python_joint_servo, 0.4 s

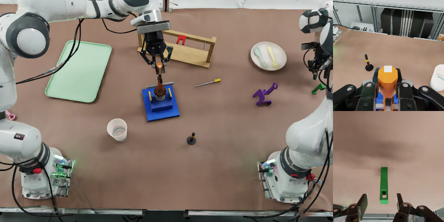R joints -10 39 -12 -95 -13 94 -25, 435 -781 94, -70 -12 -71, 18 -98 -1, 51. L joints -13 40 -37 -81 -28 82 123, 309 26 298, -85 -20 -49, -23 97 -1, 22. Camera -262 6 1100, 44 -1 -90, 1 -100 2
right.servo_j([-0.174, 0.678, -0.215, -1.663, -0.231, 1.648, -0.442])
right.gripper.move(0.051)
left.servo_j([-0.222, 0.698, -0.652, -1.408, -0.484, 1.428, 2.139])
left.gripper.move(0.022)

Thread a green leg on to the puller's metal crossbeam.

right.servo_j([-0.191, 0.666, -0.218, -1.758, -0.241, 1.736, -0.442])
left.servo_j([-0.221, 0.701, -0.654, -1.406, -0.484, 1.430, 2.130])
left.gripper.move(0.051)
